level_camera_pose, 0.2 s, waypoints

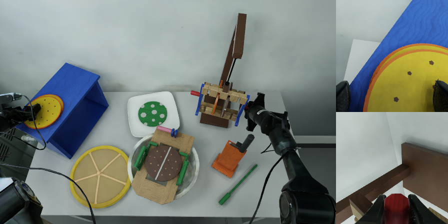R 302 756 470, -3 68 74, -22 71 -66, 17. L -530 695 436, 7 58 81, 99 -16 2, 69. Camera 944, -2 86 51, 100 2 0
R575689368497568574478571434017 L368674359507558581599484502069

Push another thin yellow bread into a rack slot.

R575689368497568574478571433000 L375673359508557582599485501070
